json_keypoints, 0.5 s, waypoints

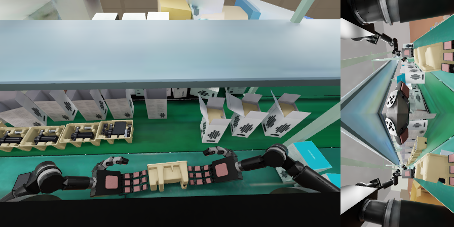R 380 -172 207, 77 62 -18, -63 66 -40, 117, tips -38 84 167, 74 206 222, 73 228 193, 70 251 164. L 351 175 206, 88 -46 -12, 47 77 44, 117, tips -33 -92 163, 57 -213 207, 56 -234 177, 53 -257 149. Base. Camera 114 -1 938, 61 -2 -79, -3 -100 1
{"right": {"points": [287.5, -245.6, 228.7, 422.7, -217.3, 234.3, 336.5, -126.3, 179.0], "thumb": [-38.0, 84.2, 166.5], "index": [73.8, 205.6, 222.1], "middle": [73.1, 227.9, 192.6], "ring": [70.1, 251.1, 164.2]}, "left": {"points": [245.9, 230.2, 220.4, 383.3, 227.3, 235.6, 319.0, 121.8, 175.4], "thumb": [-32.7, -92.1, 163.1], "index": [57.0, -213.3, 207.4], "middle": [56.1, -234.3, 177.4], "ring": [53.3, -256.7, 148.8]}, "base": [0.0, 0.0, 0.000]}

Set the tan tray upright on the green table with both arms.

{"right": {"points": [257.7, -243.7, 231.1, 393.4, -217.8, 233.4, 307.6, -125.4, 179.9], "thumb": [-38.2, 84.1, 166.5], "index": [73.6, 205.6, 222.1], "middle": [73.3, 227.9, 192.6], "ring": [70.3, 251.0, 164.1]}, "left": {"points": [224.5, 231.9, 223.3, 362.2, 227.1, 234.8, 295.0, 122.8, 176.0], "thumb": [-32.2, -92.4, 163.0], "index": [56.9, -213.2, 207.3], "middle": [55.8, -234.3, 177.4], "ring": [52.7, -256.7, 148.9]}}
